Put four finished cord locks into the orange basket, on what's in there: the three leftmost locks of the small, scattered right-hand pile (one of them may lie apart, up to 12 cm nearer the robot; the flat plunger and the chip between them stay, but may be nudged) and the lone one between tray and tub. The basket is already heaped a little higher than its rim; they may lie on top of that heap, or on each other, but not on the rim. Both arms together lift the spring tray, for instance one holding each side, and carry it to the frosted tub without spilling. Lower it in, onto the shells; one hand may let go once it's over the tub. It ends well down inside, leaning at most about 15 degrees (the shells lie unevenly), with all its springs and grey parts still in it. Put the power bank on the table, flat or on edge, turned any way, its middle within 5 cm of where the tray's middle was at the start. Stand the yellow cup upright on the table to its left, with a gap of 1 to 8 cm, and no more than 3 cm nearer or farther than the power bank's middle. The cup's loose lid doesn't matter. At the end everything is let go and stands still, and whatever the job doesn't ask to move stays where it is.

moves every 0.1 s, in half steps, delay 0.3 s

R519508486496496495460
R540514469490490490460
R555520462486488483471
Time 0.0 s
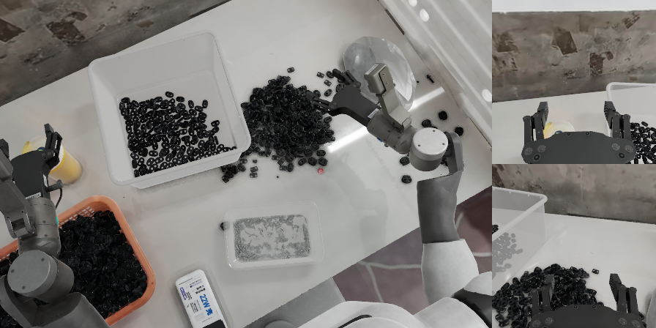C573 R539717362433530568572502570073e596706238 L404680319465525590593499536073e459707200

R559520459487486482490
R559520459487486482500
R559522459487488482500
R557522459488486480500
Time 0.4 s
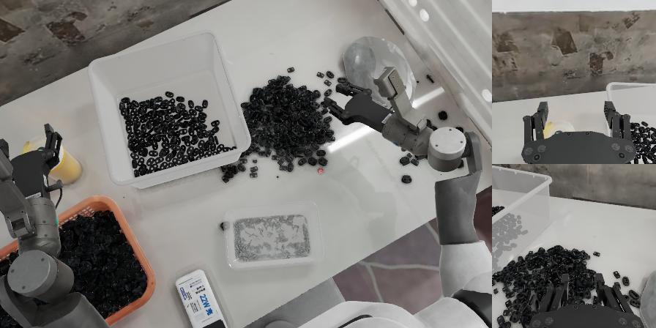C573 R548721354431542559565501576033e604702237 L404680319465525590593499536073e459707200

R558522457488486477500
R559522459487484474500
R557522459488484473500
R559522459489484474500
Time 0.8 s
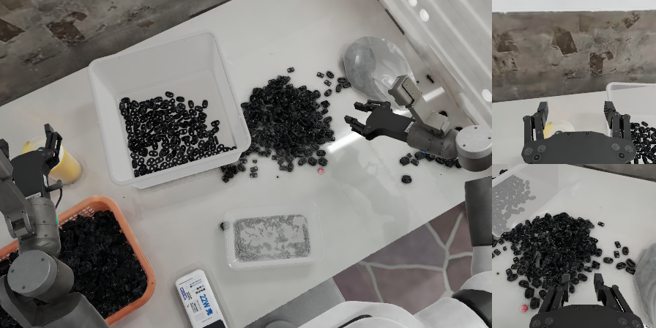C573 R559725346432556547557500582032e616696236 L404680319465525590593499536073e459707200

R560522458489482474500
R562520459490482472500e562434507
R562518459490482472500e561428509
R561518456489480471500
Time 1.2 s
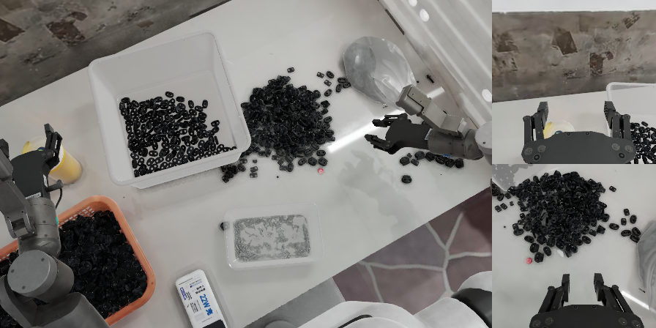C573 R571730337439572534546497589032e627686237 L404680319465525590593499536073e459707200

R561516456489482474500
R560514458488482475500
R559514459490484476500e540426511
R552512467493486480500e537424511
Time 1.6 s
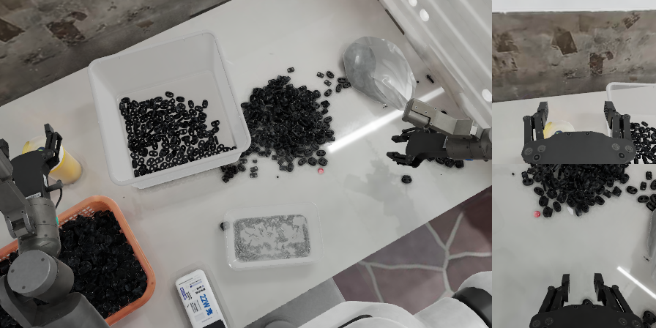C573 R583733328451584521533496594032e637673239 L404680319465525590593499536073e459707200

R541512472494488483500
R530512478493490487500
R524512481495492488500
R522512485496494491500e515460510
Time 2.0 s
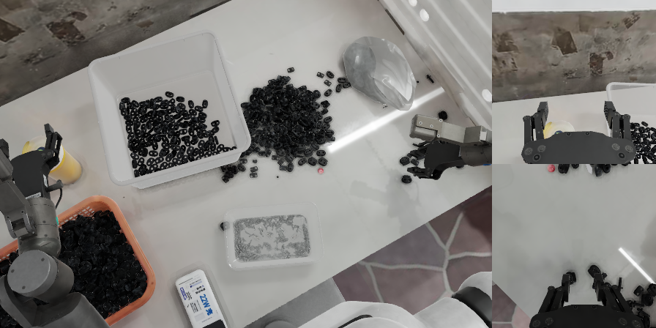C573 R593736321461592511523498597032e642662240 L404680319465525590593499536073e459707200

R516510488497496494500e514456512
R519510490498496492500
R514508492498496495500
R506508497
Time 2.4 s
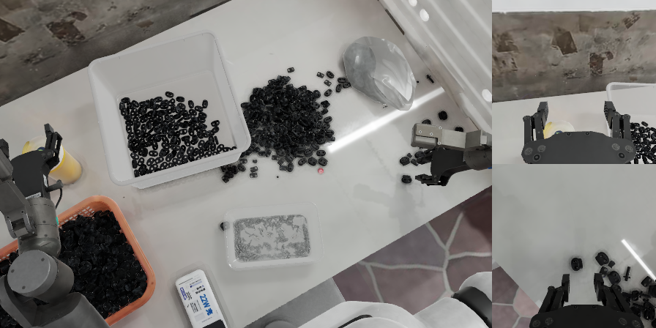C573 R597738318467594506518500598032e644657241 L404680319465525590593499536073e459707200

R500512500e505484512
R497516501e504484514
R499512497
R500506496
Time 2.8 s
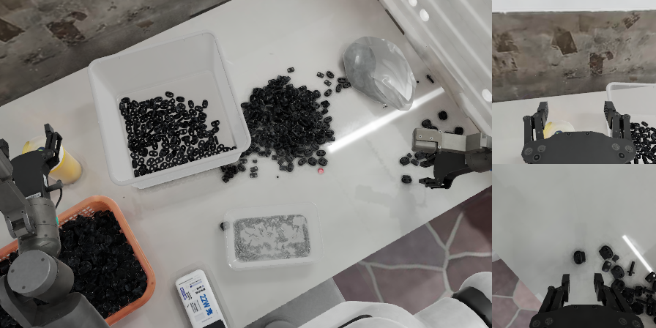C573 R598740317469595506517500599032e645654243 L404680319465525590593499536073e459707200

hold
hold
hold
hold
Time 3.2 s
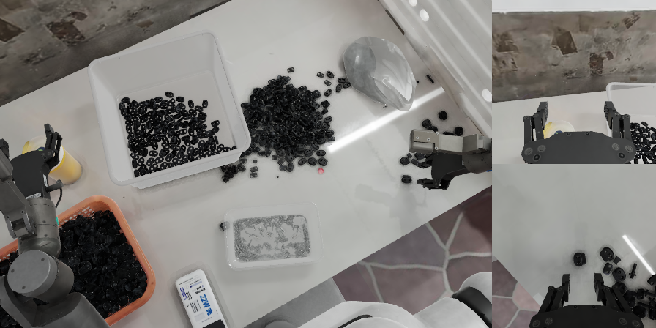C573 R598741317469595505516500599032e646653244 L404680319465525590593499536073e459707200

R497506501
R495510502
R495510502
R495512502
R495514502
R496512503
R496512503
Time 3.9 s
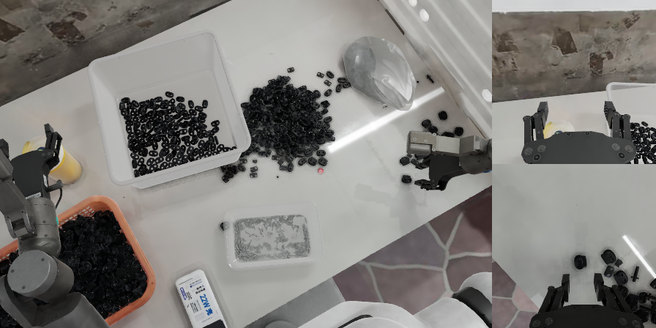C573 R597743317469595505516500599032e646653245 L404680319465525590593499536073e459707200

R496512503
R497512501
R496512503
R496512503
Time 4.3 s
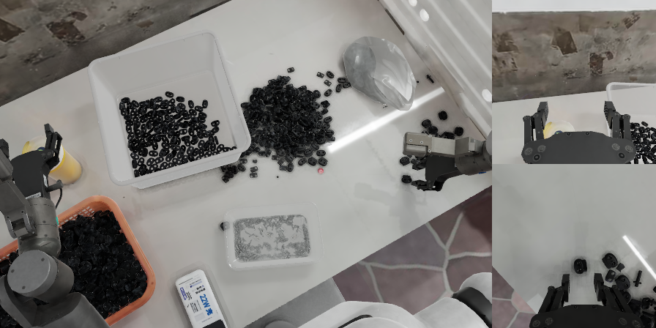C573 R596746317469595505516500599032e646653246 L404680319465525590593499536073e459707200

R496512503
R497512501
R497514501
R499512502
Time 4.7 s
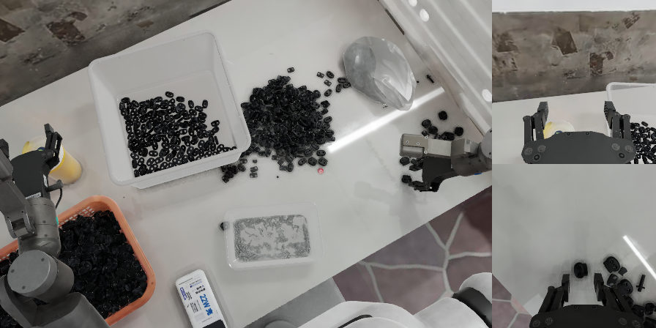C573 R595748317469595505516500599032e645654248 L404680319465525590593499536073e459707200

R499508502
R499506502
R499506502
R501506503
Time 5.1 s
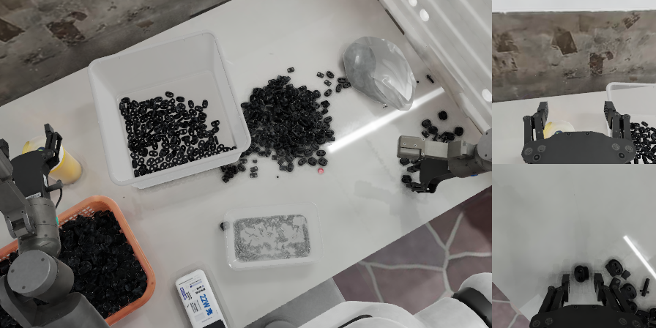C573 R595751317469595505516500599032e645654249 L404680319465525590593499536073e459707200

R501506503
R502506501
R500506500
R501506503
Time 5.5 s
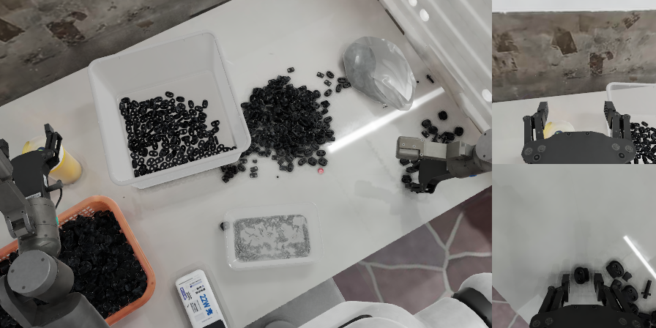C573 R595752317469595505516500599032e645654249 L404680319465525590593499536073e459707200

R501506503
R502506501
R500500500
R500500500
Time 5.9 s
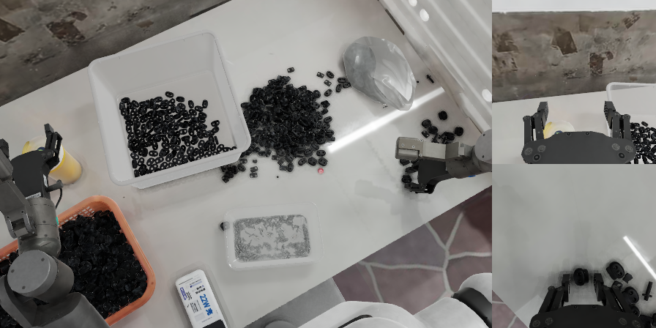C573 R595753318469595505516500599031e645655250 L404680319465525590593499536073e459707200

hold
hold
R500500500500500500469
R500500500500500500469
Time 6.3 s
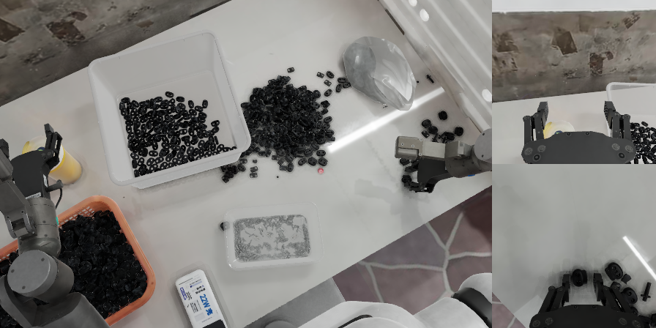C573 R595753318469595505516500599031e645655250 L404680319465525590593499536073e459707200

R500500500500500500482
R500500500500500500482
R500500500500500500482
R500492500
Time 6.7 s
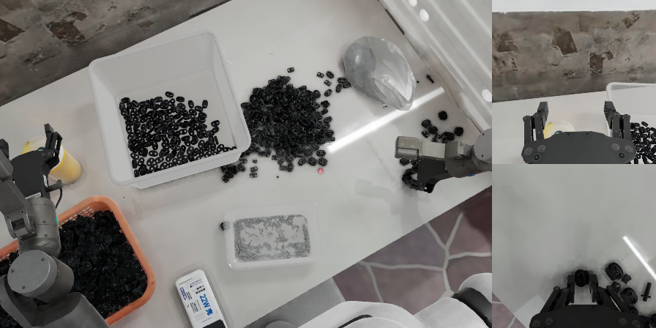C573 R595753318469595505516500599019e645654250 L404680319465525590593499536073e459707200

R500484500
R501470503
R501460503
R501474503
R501490503
hold
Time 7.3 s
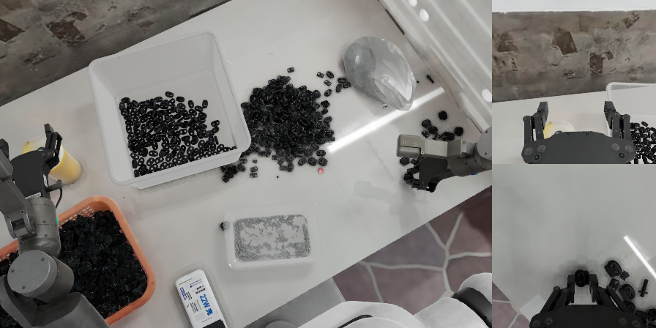C573 R595748318469595505516501599019e645654249 L404680319465525590593499536073e459707200

hold
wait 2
R490480497501498503490 L491520495503514499468
R482460495 L480542491505528498468
R459462491502496508490 L461568483504532502478
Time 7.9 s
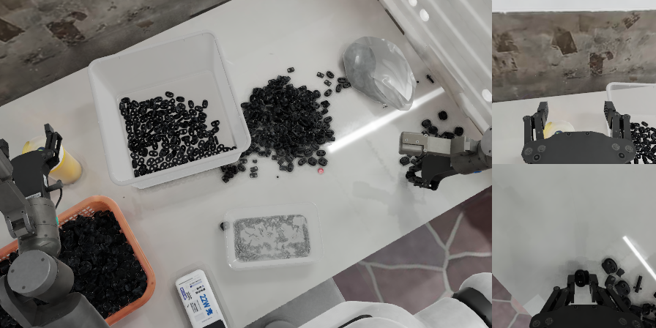C573 R595746318469595505516500599019e646654247 L404680319465525590593499536073e458707198

R439472487502494513490 L462574486503534504495
R430480482499494513490 L463578484500536504500
R428482481499494513490 L464574482501536503500
R429484479500494512490 L468554484502526501500
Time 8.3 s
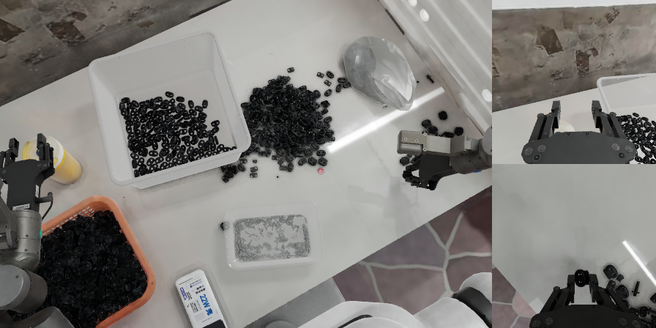C573 R587740316464593505514500599019e645654246 L401689318489520597599499512041e450705191

R429486479500494512490 L475536491500516500500
R429486479500494512490 L487526495498514499500
R429486479500494512490 L492514498498508499500
R427488478499492513490 L496504500
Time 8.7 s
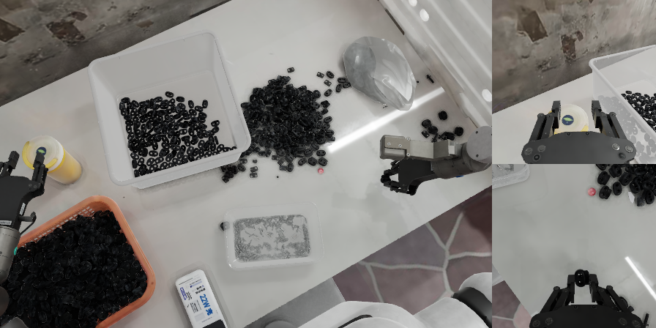C573 R573737312456590503510501599019e645655247 L396700315508518598600500491041e441700188

R427488478499492513490
R428488476499492511490
R428488476499492511490
R430488477500490512490
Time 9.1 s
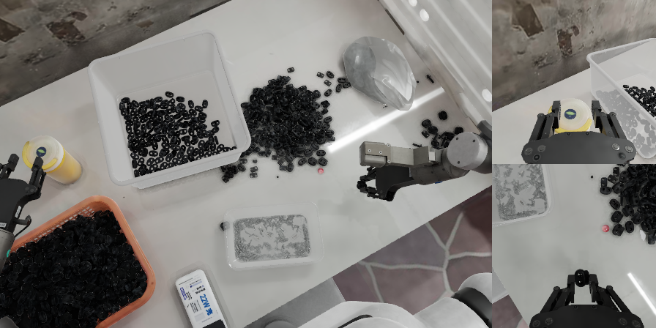C573 R559734308448585501505502600019e644657250 L395702315512519597599500488041e438699188

R431490476500490509490
R429490475500490509490
R429488475499490511490e487518536
R429490475499490511490e483522539
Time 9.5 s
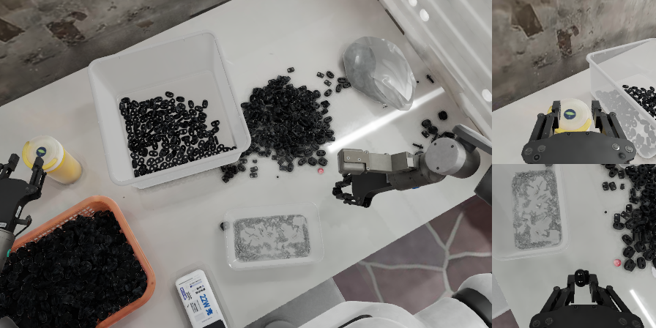C573 R545732303442581497500503600019e643659256 L395702315512519597599500488041e438699188

R429490475500488509490
R432490474500488509490
R431490476500488509490
R429490475498488508490
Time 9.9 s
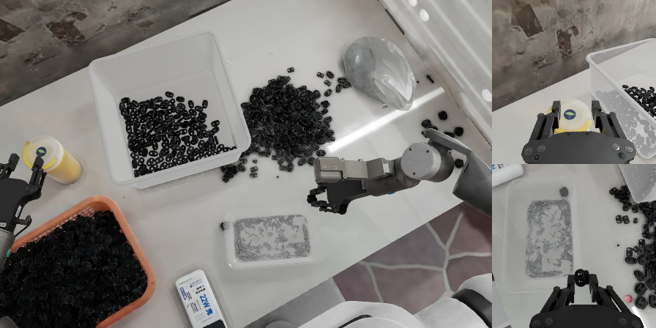C573 R531730298437577493492503600019e640663264 L395702315512519597599500488041e438699188

R429490475499488506490
R429490475501488507490
R429490472501488507490
R430492473499488506490
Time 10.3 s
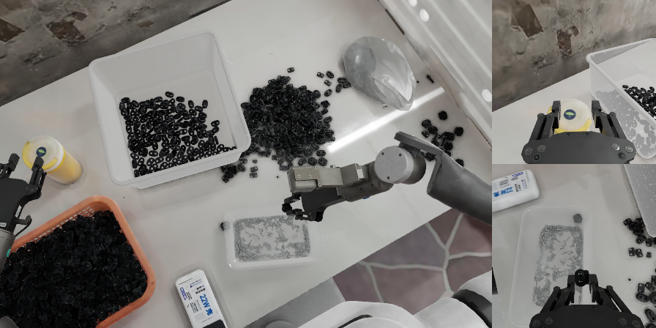C573 R518728293434574487484503599019e634672270 L395702315512519597599500488041e438699188

R430492473499488506490
R431494476500490504490
R432494474498490504490
R430492473498490504490
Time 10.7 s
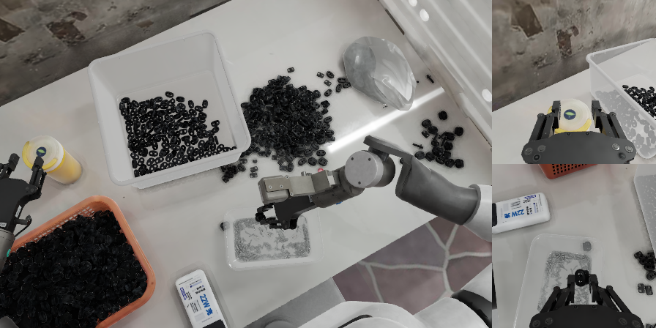C573 R504726288432571481476502597019e623682275 L395702315512519597599500488041e438699188

R430494473501490503490
R431494471501490503490
R433496472499492502490
R432496474500492500490
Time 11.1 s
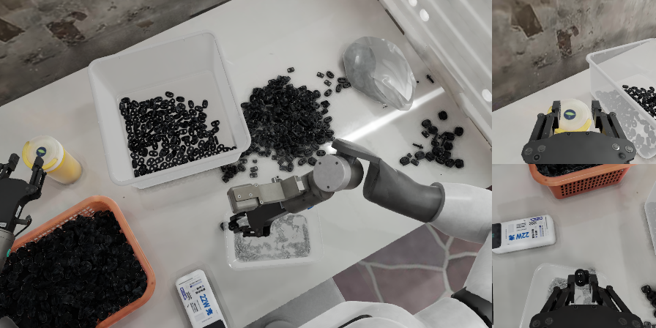C573 R490725283432570477470502595019e611690280 L395702315512519597599500488041e438699188

R432496474500492500490
R431494476502492501490
R431496476502494501490
R432496474500494500490
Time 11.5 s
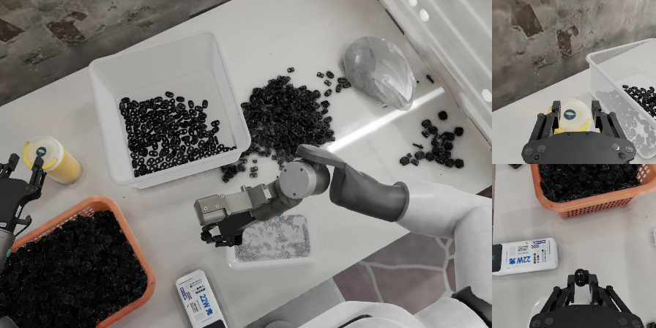C573 R476724277433569473464502593019e597695283 L395702315512519597599500488041e438699188

R432498474500494500490
R431498476503494499490
R433500477
R433500477501496498490
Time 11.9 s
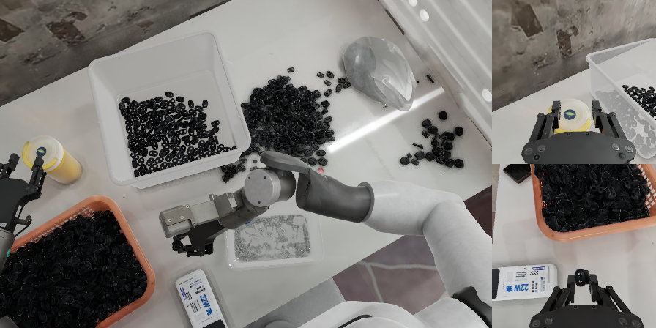C573 R462723272434569470460501592019e582697286 L395702315512519597599500488041e438699188

R433500477501494498490
R432500478503494499490
R459500487
R467504489
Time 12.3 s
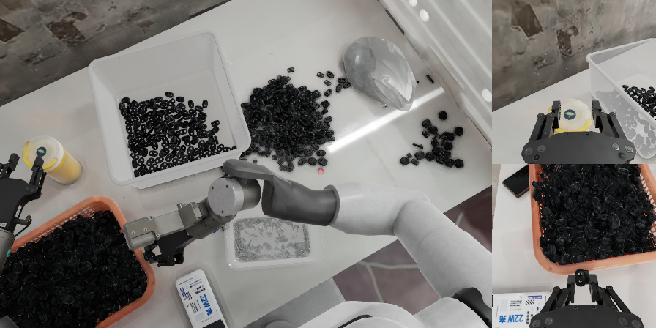C573 R449722267435569469458501591019e569697286 L395702315512519597599500488041e438699188

R463506489
R460504485501498498490
R468506492
R476504494503498499490
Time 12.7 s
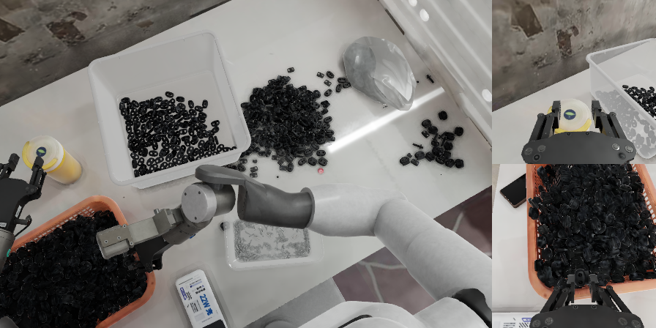C573 R440722264436570468456500590019e560696285 L395702315512519597599500488041e438699188

R481504494
R482502495
R489504499e491488511
R494508499e497490514
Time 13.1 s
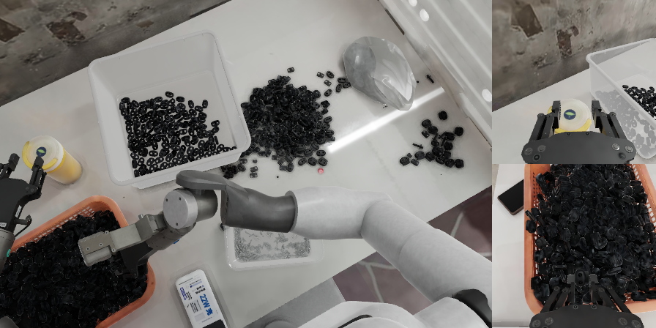C573 R435723262436570468455500589019e554695285 L395702315512519597599500488041e438699188

R498516504
R499514502
R499512502500498500514
R498512499500498500510
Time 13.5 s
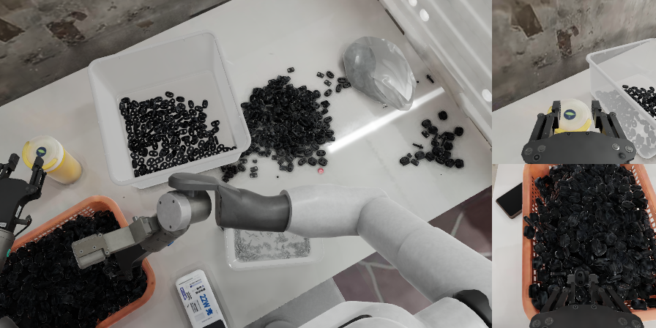C573 R433724262436570468455500589019e552693286 L395702315512519597599500488041e438699188

R500510500501500498508
hold
hold
hold
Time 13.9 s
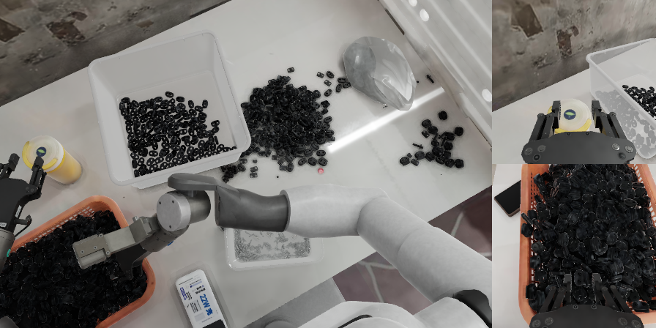C573 R433725262437570468454500589028e552693286 L395702315512519597599500488041e438699188

hold
R511484504
R522466510
R541474521500496500500
R557492529
R565504536501498498500
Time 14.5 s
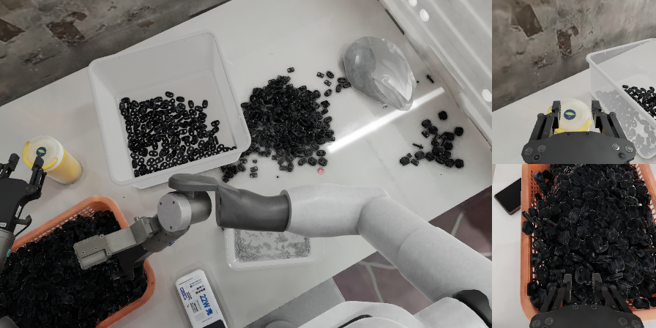C573 R435723262437571468455500589028e555693287 L395702315512519597599500488041e438699188

R566504530499496497500e560492528
R566506530
R565506531501496498500
R564506529
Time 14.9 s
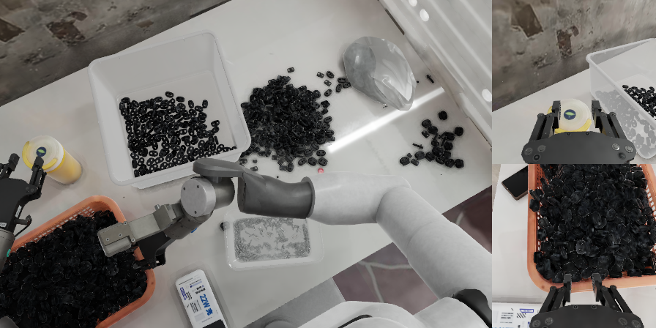C573 R447723268439572466452501588028e565692292 L395702315512519597599500488041e438699188

R565506531501498498500
R566508530502498496500
R566508530
R566508530499498497500
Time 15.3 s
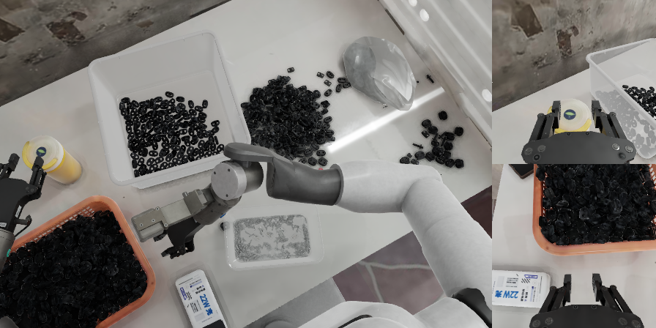C573 R460725275441573466450501587028e577690295 L395702315512519597599500488041e438699188

R566508530500498496500
R566506530
R567506528502498496500
R567508528
